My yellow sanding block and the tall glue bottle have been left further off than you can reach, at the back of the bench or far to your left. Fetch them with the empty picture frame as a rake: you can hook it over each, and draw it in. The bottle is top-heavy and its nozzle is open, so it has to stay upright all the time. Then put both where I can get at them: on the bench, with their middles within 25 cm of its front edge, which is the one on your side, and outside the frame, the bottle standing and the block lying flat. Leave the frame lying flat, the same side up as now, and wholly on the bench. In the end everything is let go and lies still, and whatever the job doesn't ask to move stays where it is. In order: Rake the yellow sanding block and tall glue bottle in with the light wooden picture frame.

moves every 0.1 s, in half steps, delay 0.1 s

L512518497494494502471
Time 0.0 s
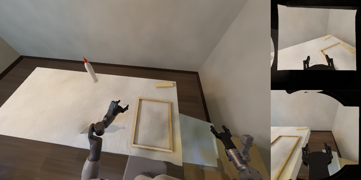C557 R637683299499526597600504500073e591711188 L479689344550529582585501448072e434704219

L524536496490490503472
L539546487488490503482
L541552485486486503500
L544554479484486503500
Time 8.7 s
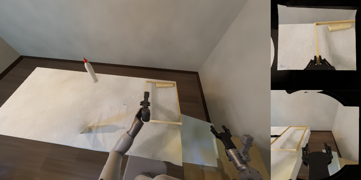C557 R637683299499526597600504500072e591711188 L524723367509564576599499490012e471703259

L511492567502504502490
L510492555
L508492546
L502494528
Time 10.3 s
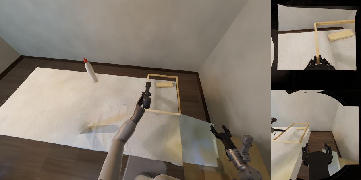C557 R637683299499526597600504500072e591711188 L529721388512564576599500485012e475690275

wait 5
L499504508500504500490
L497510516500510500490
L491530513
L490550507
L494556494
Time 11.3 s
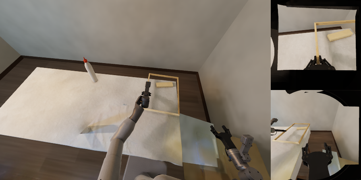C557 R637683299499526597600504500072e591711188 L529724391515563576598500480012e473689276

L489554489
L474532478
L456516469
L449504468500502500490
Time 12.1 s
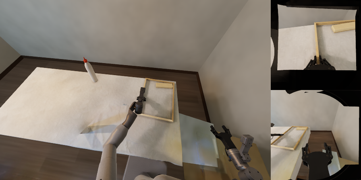C557 R637683299499526597600504500072e591711188 L517732382518563576597500477012e459696267

L437502463500504500490
L435502463500504500490
L437504461500504500490
L437502461498506500490
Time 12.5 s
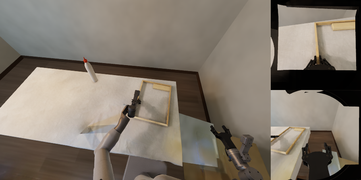C557 R637683299499526597600504500072e591711188 L505732374521563575597499474012e447697260

L437502461
L435500461500504502490e444496452
L437502459e444492450
L435504459500504502490
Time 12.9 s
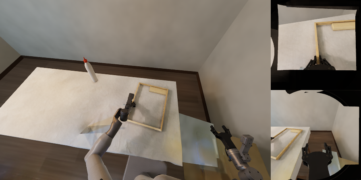C557 R637683299499526597600504500072e591711188 L493732366524563574595499470012e435696252

L435502461500506502490
L437502459
L437502459500504500490
L439502459500506500490
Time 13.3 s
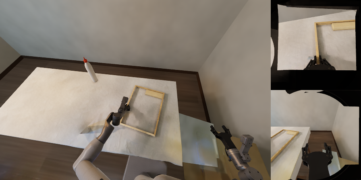C557 R637683299499526597600504500072e591711188 L482732359526563573594499467012e423691243

L435502459498504502490
L436504457498504502490e458462451
L436502457500504502490e460460449
L438504457498504502490
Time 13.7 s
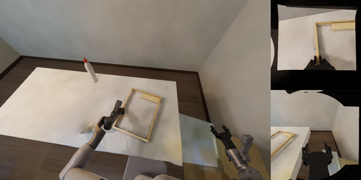C557 R637683299499526597600504500072e591711188 L470732351530563572593499463012e413682233

L438504457498506502490
L438502457
L436504457498504502490
L438504457498506502490
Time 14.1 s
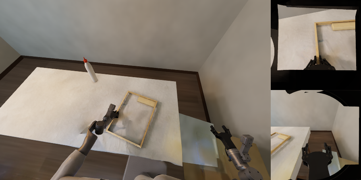C557 R637683299499526597600504500072e591711188 L459732342532563571591499459012e406674223

L438502457
L438502455500502502490
L440502454500504502490
L440502454498504500490
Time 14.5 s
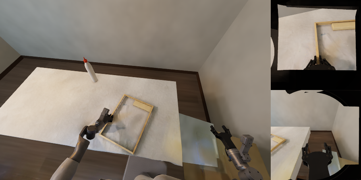C557 R637683299499526597600504500072e591711188 L447732334535563570590500456012e405669213

L438502457498504500490
L436504457500504502490
L436502457
L436504455498502500490
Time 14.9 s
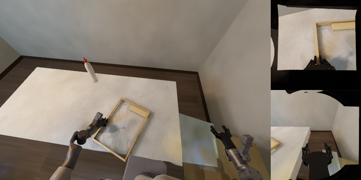C557 R637683299499526597600504500072e591711188 L437732325538563568587500452012e405666204

L438502457498504500490
L436502455498504502490
L438500455
L438502455500502502490e510494469
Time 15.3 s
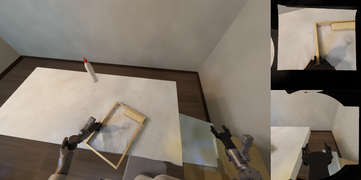C557 R637683299499526597600504500072e591711188 L426732316541563566585499448012e406663197

L440502454500504500490
L438502457498504500490
L438500457
L460500473e509504485
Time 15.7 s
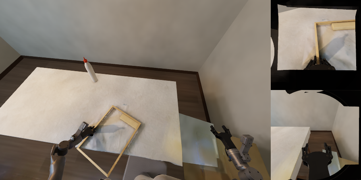C557 R637683299499526597600504500072e591711188 L415732307543563565583499445012e408661192

L466500477500500502490e509510487
L468496478502504500490
L464498477
L475500484
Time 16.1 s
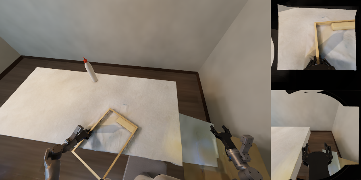C557 R637683299499526597600504500072e591711188 L408732301544563564582500443012e409662190

L479500486
L481500485
L481500485500502500490e506510496
L483500487e506512498
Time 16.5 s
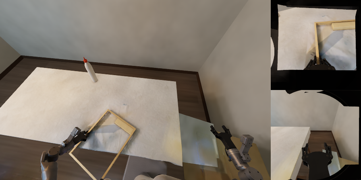C557 R637683299499526597600504500072e591711188 L405732298545563563582500442012e409662189

L483496493
L485496493
L483498491
L487500493
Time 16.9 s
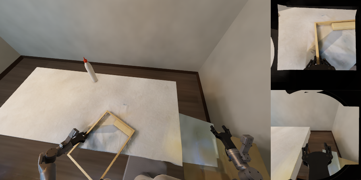C557 R637683299499526597600504500072e591711188 L403732296546563563581500442012e410663188

L492500497
L496498498
L496498498
hold
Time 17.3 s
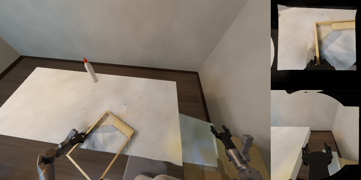C557 R637683299499526597600504500072e591711188 L402732296545563563581500442012e410663188

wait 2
L502476504
L505454510498500498490
L500420522500494494490
L490402531499488490490
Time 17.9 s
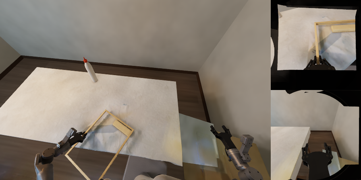C557 R637683299499526597600504500072e591711188 L401726297545563563583498444012e410661188

L477398538501484490490
L469406541501482490490e493504515
L467414543501480490490e493510519
L466416547503478490490
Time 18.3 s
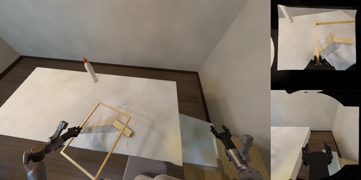C557 R637683299499526597600504500072e591711188 L396707304542560568589490455012e409659189

L464420549503476490490
L464424549503476490490
L466428551505476490490
L466428551505476492490
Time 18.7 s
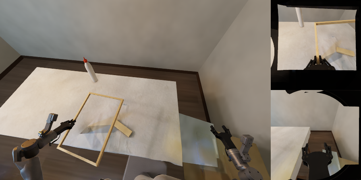C557 R637683299499526597600504500072e591711188 L389692313533556576594483471012e406660194

L468432553505474492490
L468434557505474492490
L472442556506476494490
L474446556506478494490
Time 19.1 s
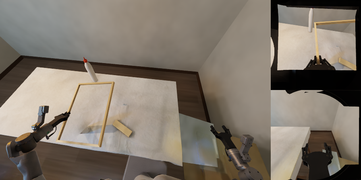C557 R637683299499526597600504500072e591711188 L381680323521553582597477490012e405662201

L476454556506478494490
L476458556504478496490
L478464558504478496490
L481464562506478496490e491492545
